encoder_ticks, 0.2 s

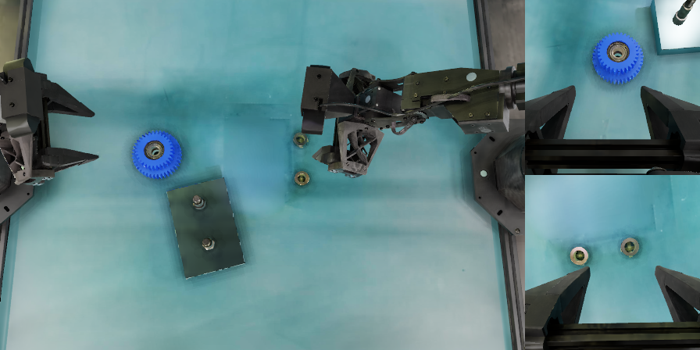R joints -9 -3 40 2 28 -3, 51 -105 94, 5 41 -91, 99 -14 0, 63. L joints 9 -56 74 1 27 -2, 36 259 130, 12 -67 -73, -99 -17 -1, 63. Camera -173 11 805, 22 -3 -98, 1 -100 3
1946,2010,2507,2075,2365,2019,63,2153,1413,2891,2065,2361,2031,63

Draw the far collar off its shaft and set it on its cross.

1959,1995,2516,2066,2356,2029,63,2153,1413,2891,2065,2361,2031,64
